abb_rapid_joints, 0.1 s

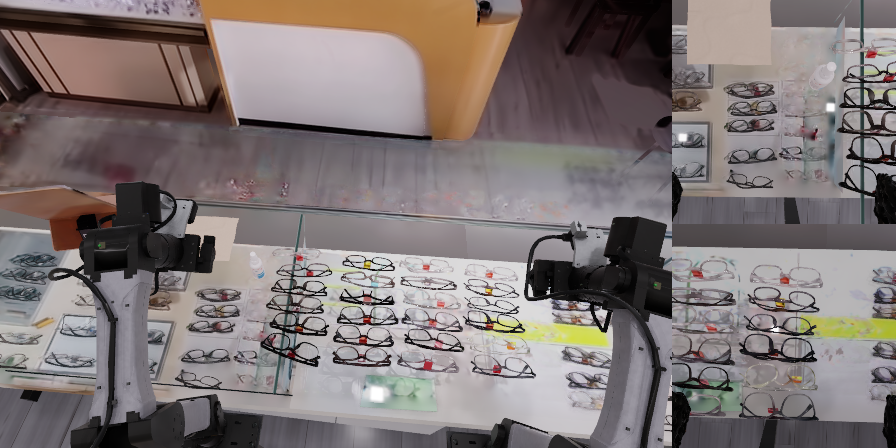R joints -14 76 98 -84 -7 -13, 274 -356 317, 48 1 -88, 0 -100 0, 94. L joints 12 77 98 -83 7 10, 276 351 312, 47 -1 -88, -1 -100 1, 94. Camera -87 44 999, 55 3 -83, 7 -100 1
T_ROB_R: MoveAbsJ [-14.3,76.2,98.3,-83.8,-7.0,-12.9], vmax, fine, tool0;
T_ROB_R: g_MoveTo 94.0;
T_ROB_L: MoveAbsJ [12.3,76.9,98.0,-83.5,6.7,10.2], vmax, fine, tool0;
T_ROB_L: g_MoveTo 94.0;

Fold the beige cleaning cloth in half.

T_ROB_L: MoveAbsJ [12.0,78.0,96.7,-81.0,6.5,9.9], vmax, fine, tool0;
T_ROB_L: g_MoveTo 54.1;
